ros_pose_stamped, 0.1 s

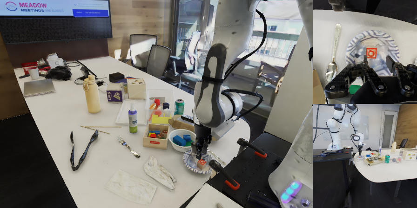R 333 -17 80, -11 0 -99, -8 100 1, 47. Camera 12 542 648, 67 -58 -46, -65 -76 2
pose: {position: {x: 0.3328, y: -0.0171, z: 0.0796}, orientation: {x: 0.038, y: -0.998, z: -0.004, w: 0.057}}
gripper: {position: 0.0465}

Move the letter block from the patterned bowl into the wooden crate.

pose: {position: {x: 0.3372, y: -0.0242, z: 0.0764}, orientation: {x: 0.038, y: -0.998, z: -0.001, w: 0.055}}
gripper: {position: 0.0462}
